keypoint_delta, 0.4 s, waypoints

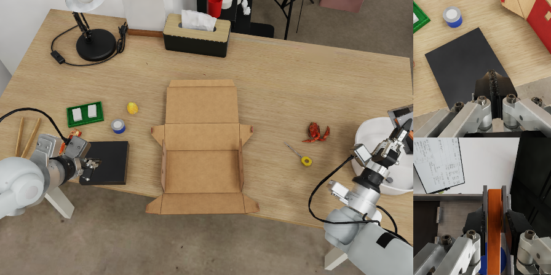R 484 763 461, 54 -41 73, -6 -89 -45, 20. L -290 898 419, 24 83 51, 92 -2 -40, 0. Camera 1049, 0 88 48, 100 0 0

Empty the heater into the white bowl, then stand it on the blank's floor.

R496504498496470487496506505 L500500500500500500500500500
